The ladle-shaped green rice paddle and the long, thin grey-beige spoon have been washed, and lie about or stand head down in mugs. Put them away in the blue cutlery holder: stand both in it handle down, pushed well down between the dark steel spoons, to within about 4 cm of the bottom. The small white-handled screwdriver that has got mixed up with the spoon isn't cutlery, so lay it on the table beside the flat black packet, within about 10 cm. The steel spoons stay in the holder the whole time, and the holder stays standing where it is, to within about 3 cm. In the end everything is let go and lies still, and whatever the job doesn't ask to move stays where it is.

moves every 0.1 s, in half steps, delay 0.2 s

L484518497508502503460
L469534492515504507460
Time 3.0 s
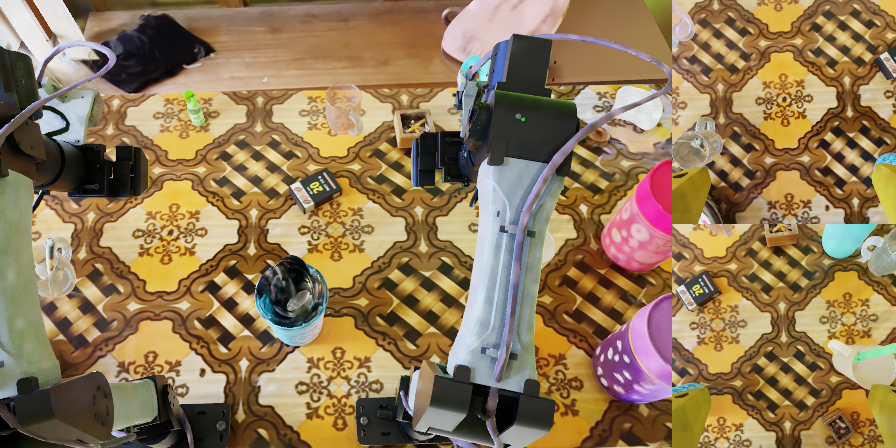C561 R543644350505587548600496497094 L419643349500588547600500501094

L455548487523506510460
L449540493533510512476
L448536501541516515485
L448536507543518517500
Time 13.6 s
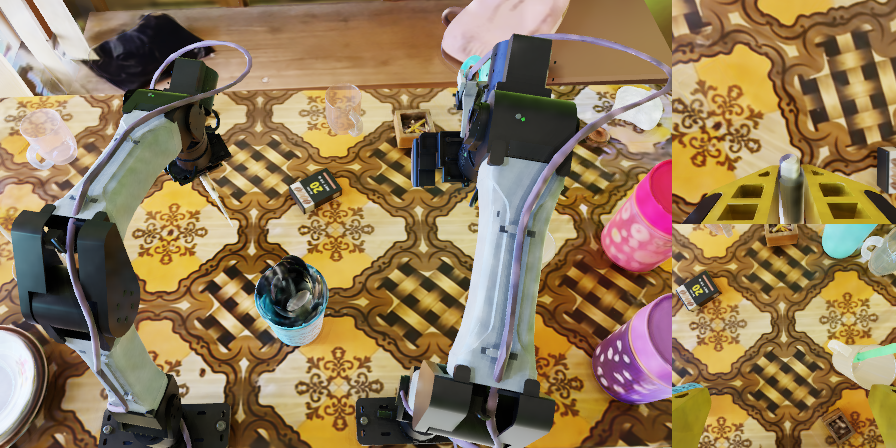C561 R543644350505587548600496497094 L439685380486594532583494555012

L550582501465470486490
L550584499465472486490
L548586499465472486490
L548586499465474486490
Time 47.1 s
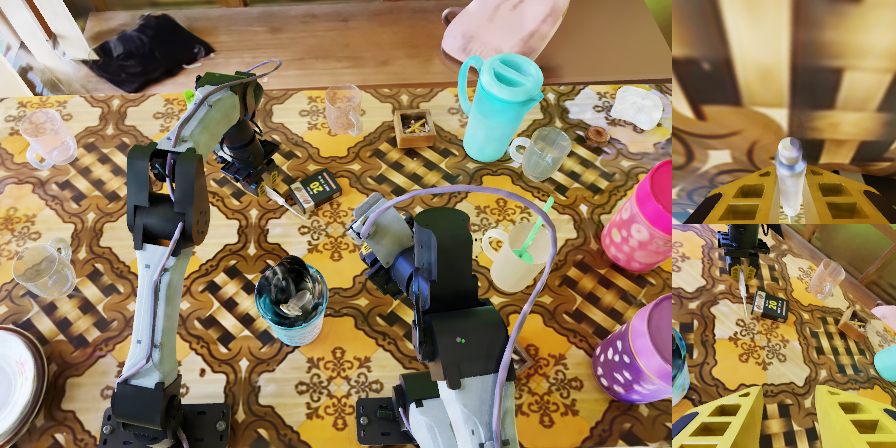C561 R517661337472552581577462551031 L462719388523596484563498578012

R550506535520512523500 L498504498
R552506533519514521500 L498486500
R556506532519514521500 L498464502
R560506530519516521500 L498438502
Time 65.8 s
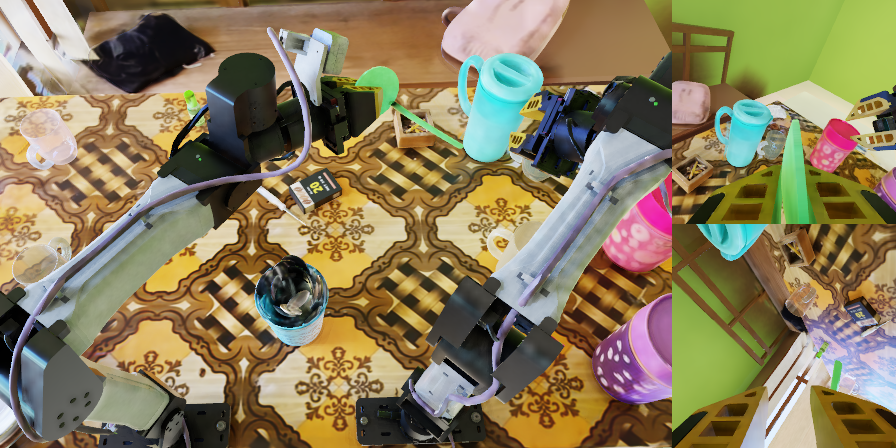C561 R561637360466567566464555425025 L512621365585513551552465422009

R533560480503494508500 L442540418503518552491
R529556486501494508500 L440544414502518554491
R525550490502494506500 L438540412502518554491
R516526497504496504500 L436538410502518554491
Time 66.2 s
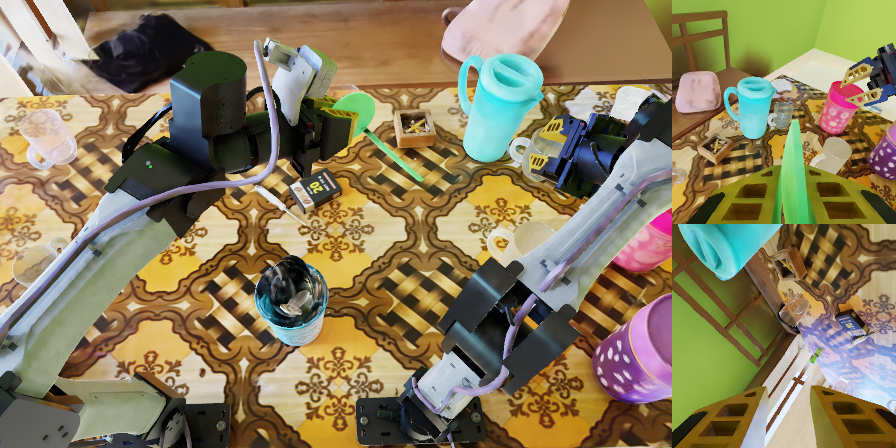C561 R568644357464567565464554424025 L505621355584528547552482417010

R506516498504498506500 L434538410501516552491
R500506498504498506500 L432542412502516554491
R498506498504498506500 L432544416501514552491
R498506498503500508500 L446540436499510542491
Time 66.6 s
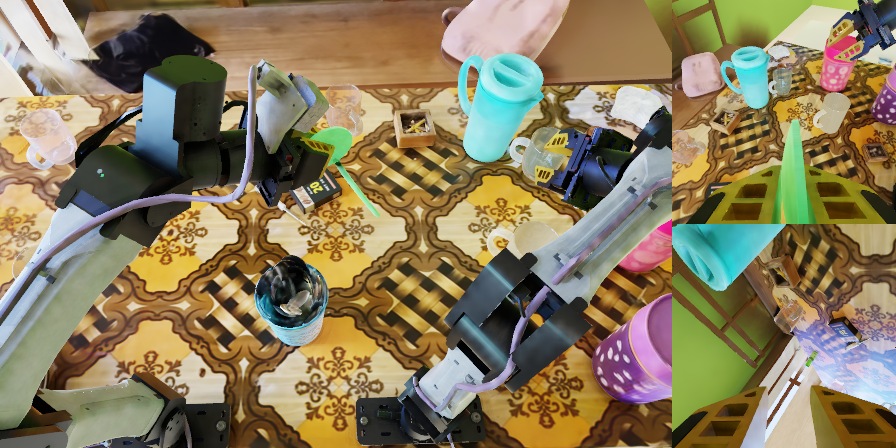C561 R571648356463567564466554423025 L497622343579545542548499412010

R498506498503500508500 L452540439497508538491
R498504498503500508500 L458536443496508534491
L460530447498508530491
L463524450498506526491
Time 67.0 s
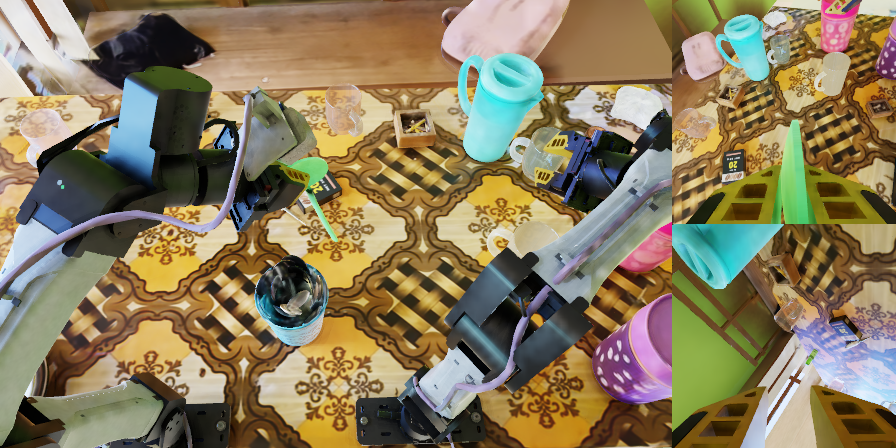C561 R571649356462566565466555424025 L491625336571558540543510410010

L469518460497504520491
L474516464497504518491
L474518468497504516491
L476518466497504516491
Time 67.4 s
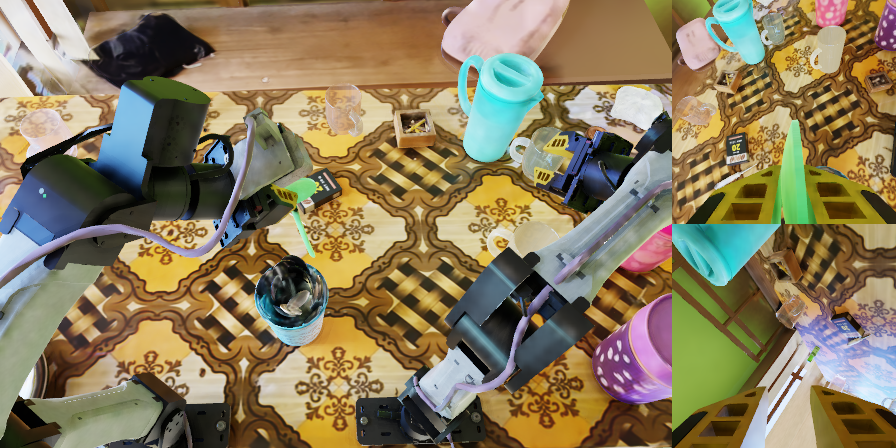C561 R571649356461565565465555424025 L488627331567564539539515409010

L476516466497504516491
L476512466497504514491
L476512470497502512491
L480512475497500510491
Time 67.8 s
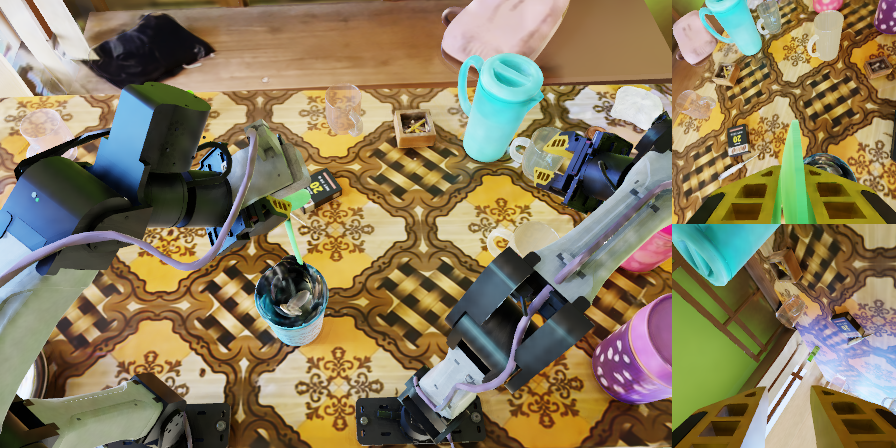C561 R571649356460565565465555424025 L486628328563568538535519408010

L484512477497500508491
L487510481496500506491
L487510483494500504491
L489510483494500504491
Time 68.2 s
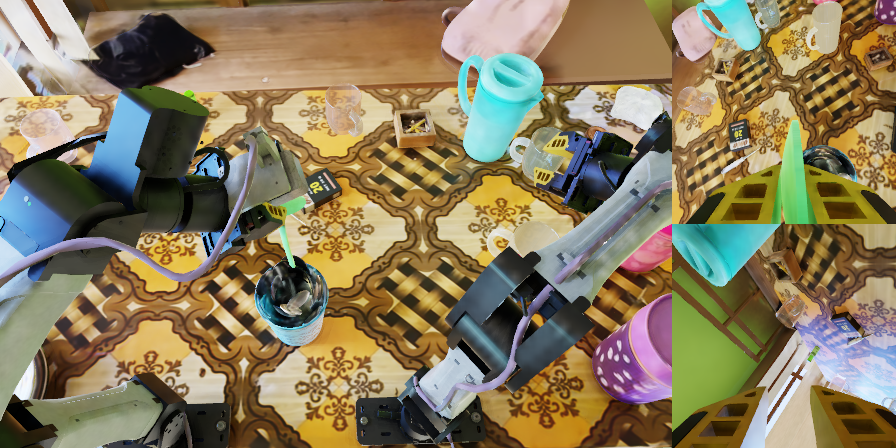C561 R571649356460565565465555424025 L485628327561569538534520408010

L489508483
L491506485
L493504490
L498504494
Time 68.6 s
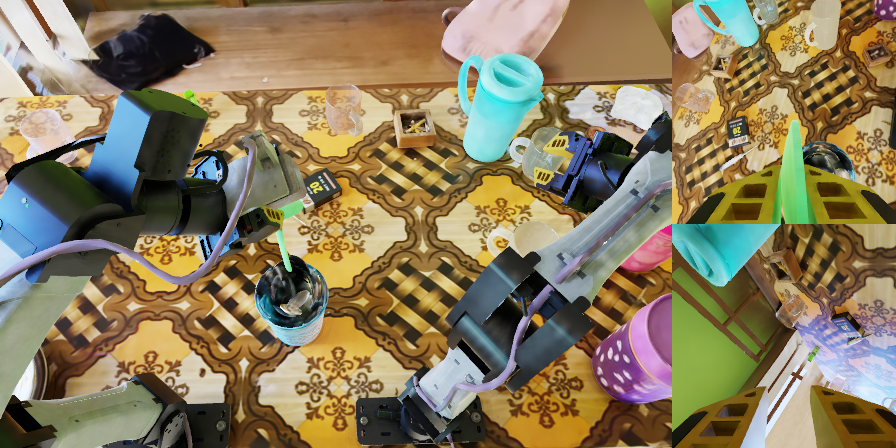C561 R571649356460565565465555424025 L484629326560571537534520408010

hold
hold
hold
hold
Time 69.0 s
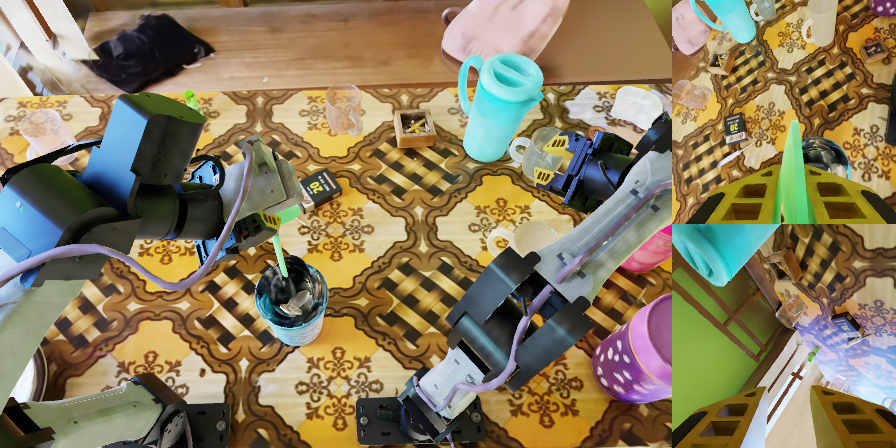C561 R571649356460565565465555424025 L483629325560571537534519408010

L504520498498498498491
L506538494496496498491
L506562496496496498491
L506570504498494498491
L509570511500494496491
L511568515504496496491
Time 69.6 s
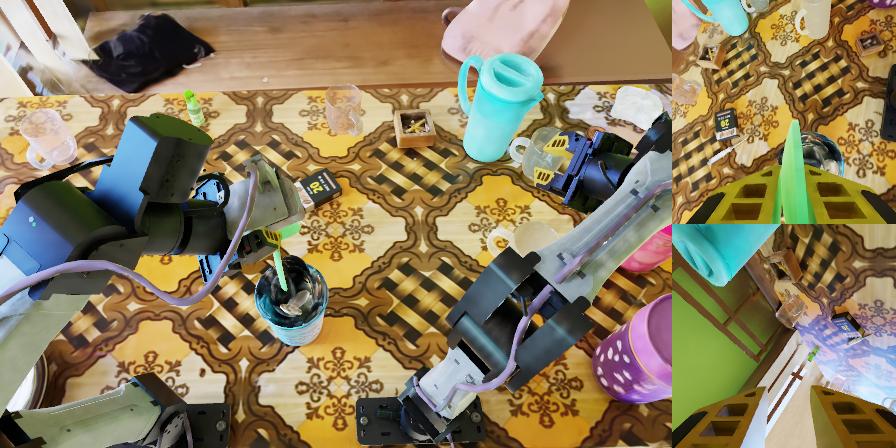C561 R571649356460565565465555424025 L483637322559573534533517407010

L511566517506496494491
L511566515506498494491
L511564515506498494491
L511564515506498494491
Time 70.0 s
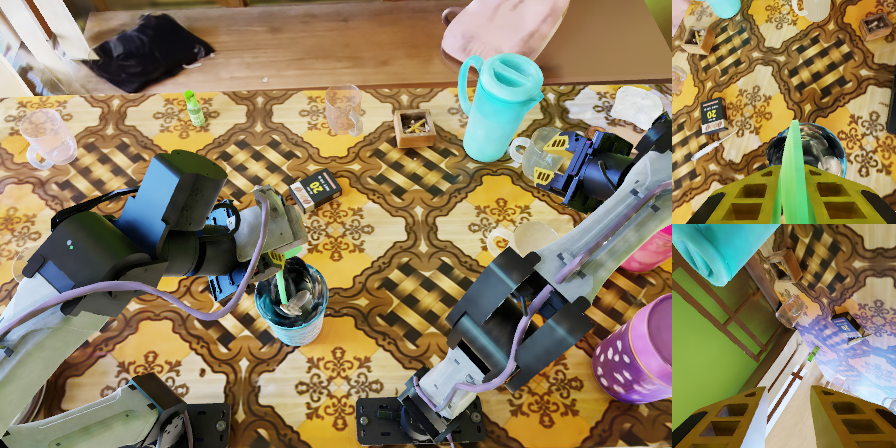C561 R571649356460565565465555424025 L483650322557575534534516407010

L509572513504498496491
L511572513504498494491
L511562511504498494491
L511552511504498494491
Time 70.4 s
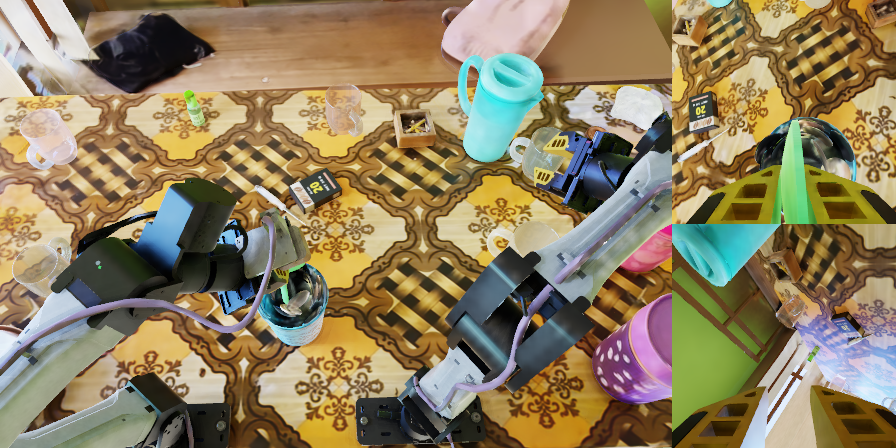C561 R571649356460565565465555424025 L483662323558574535534517407010

L511542511503498492491
L511538511503498492491
L509524509504498494491
L509510509504500494491
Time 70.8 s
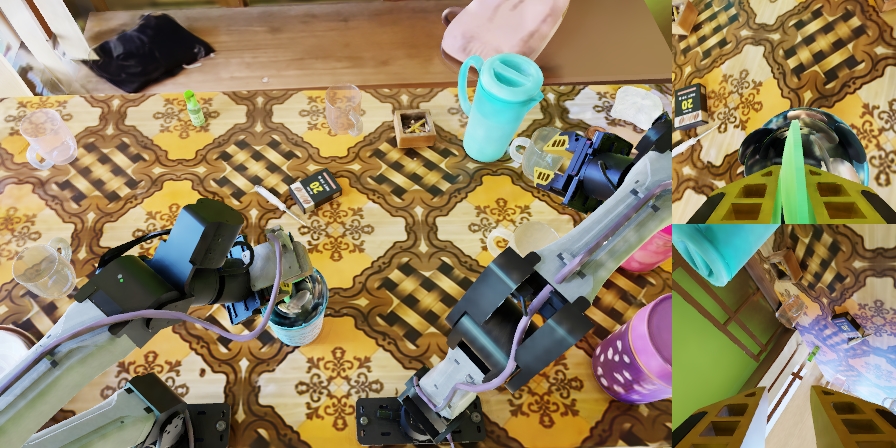C561 R571649356460565565465555424025 L483672323557574535534517408010

L509500509504500494491
L506502506
L504504504
L504506502
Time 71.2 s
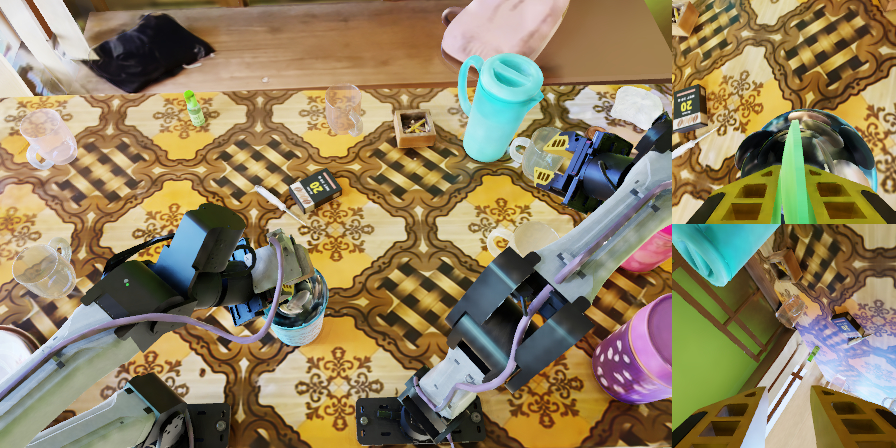C561 R571649356460565565465555424025 L484673324558573536535518408010

L502504502500500498516
L502502500500500498516
L502500500498500498513
hold
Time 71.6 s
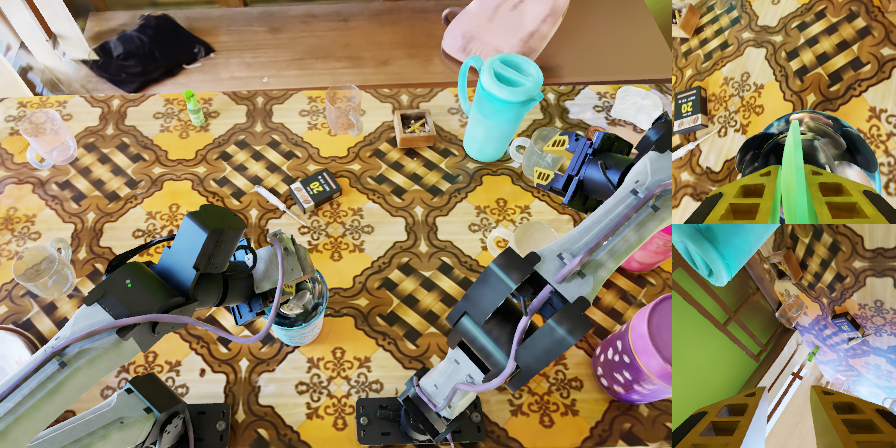C561 R571649356460565565465555424025 L484674324559572537535518408017

hold
hold
L489484493
L481464487
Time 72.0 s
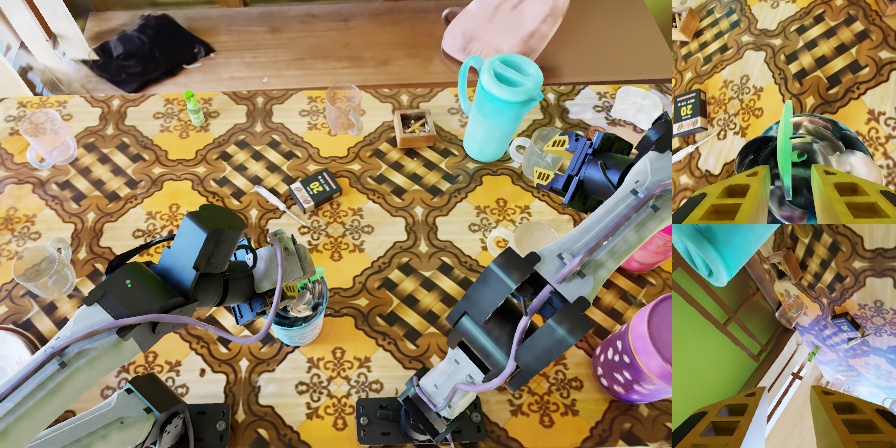C561 R571649356461565565465555424025 L485673324560572536534518408024

L469438482
L462414478
L460416475
L462432468
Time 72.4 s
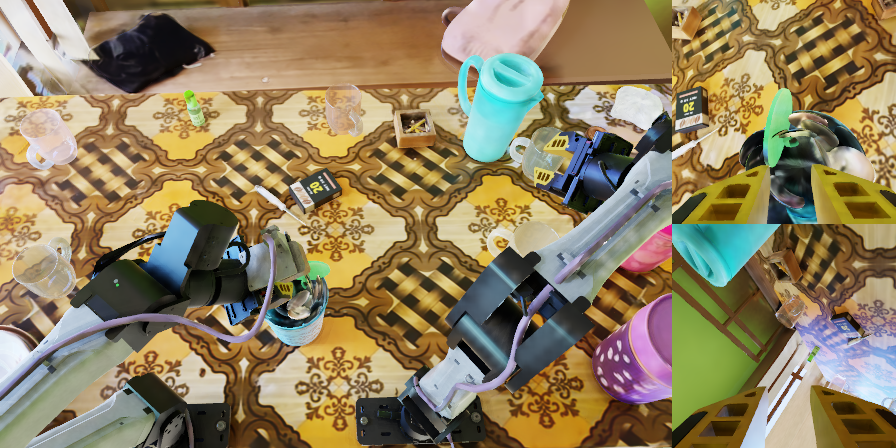C561 R571649356461565565465555424025 L482668323560571536536517408024

L470466472496504506500
L481490479494504506500
L487504485496504506500
L491500491498504506500
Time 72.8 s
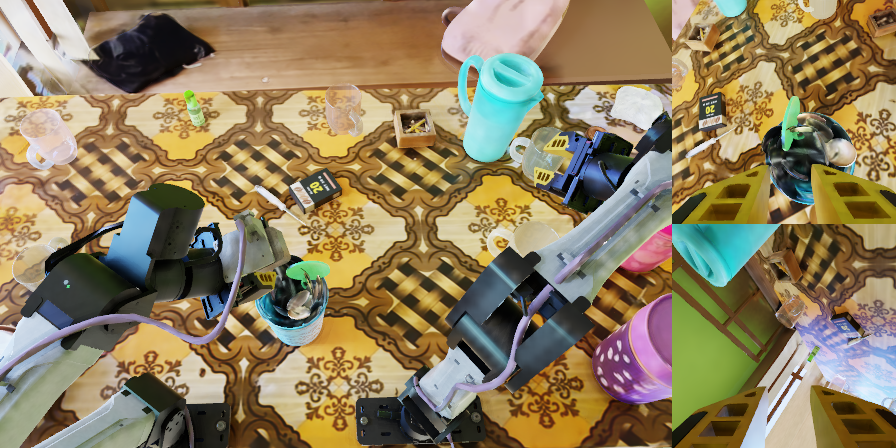C561 R571649356461565565465555424025 L478657321561570538537517409024

L494498494
L494496496
L496494498
L498494500
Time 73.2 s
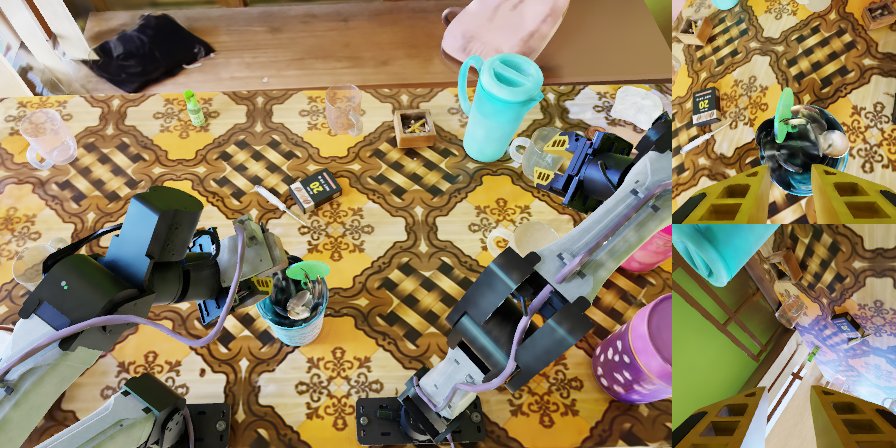C561 R571649356461565565465555424025 L477658319560572536535516408024

L500496500
hold
hold
hold
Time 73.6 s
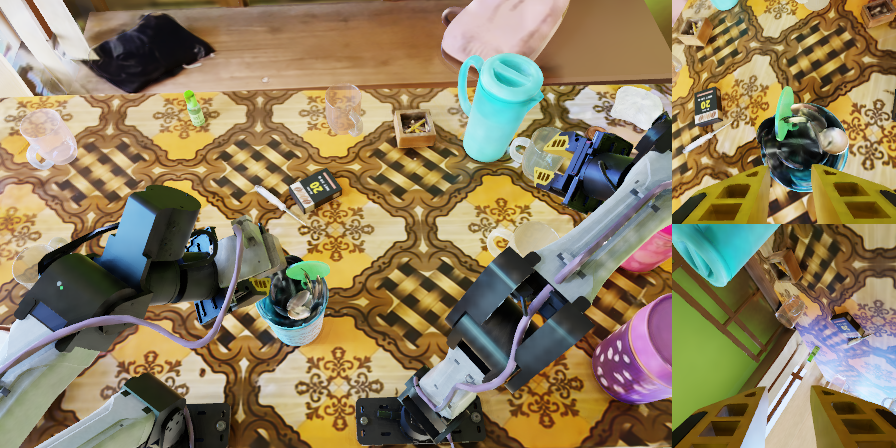C561 R571649356461565565465555424025 L477657319560572536535517408024

hold
hold
hold
hold
